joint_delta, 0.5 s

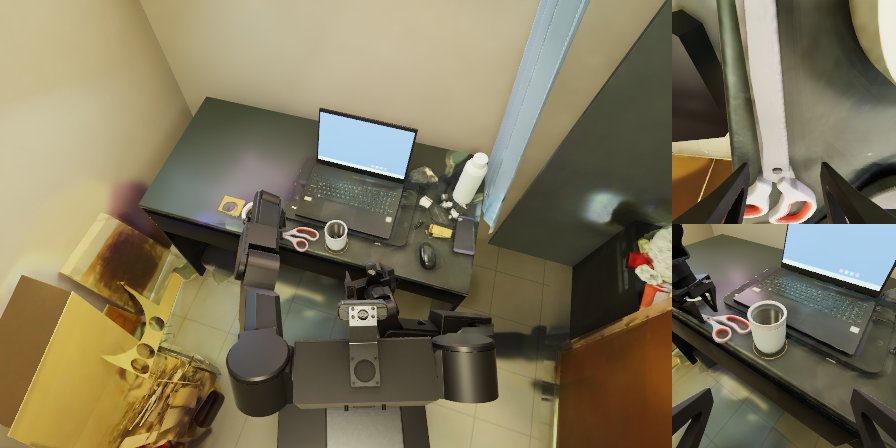R joints -22 22 82 -125 14 -68 67, 326 -35 192, 88 23 -42, 26 -97 1, 99. L joints 57 -9 -22 23 80 76 -49, 555 245 16, -3 -28 -96, 99 -12 1, 49. Camera -118 44 1298, 48 0 -88, -2 -100 -1

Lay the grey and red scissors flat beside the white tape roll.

R500500500500500500500501 L474473425635482562441501
